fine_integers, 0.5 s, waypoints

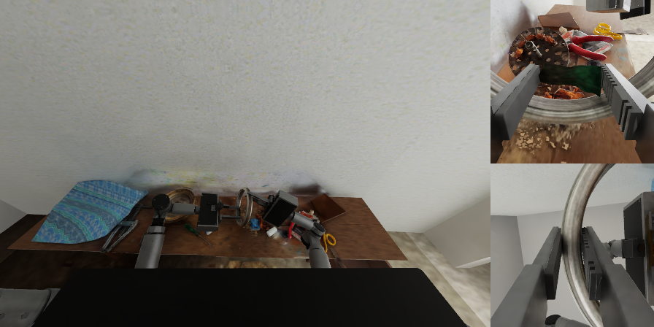R 497 -14 285, 31 90 30, -6 33 -94, 13. L 484 38 173, 13 -93 -33, -99 -14 -1, 42. Base. Camera 139 1 753, 77 0 -64, 0 -100 0
49683,-1448,28477,-12279,3141,-1426,1338,48444,3772,17298,15704,-13778,11177,4172,0,0,0

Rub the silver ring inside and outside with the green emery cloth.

49651,-1439,28497,-12273,3141,-1419,0,45295,2532,19447,18264,-7441,6999,3612,-3,2,-1
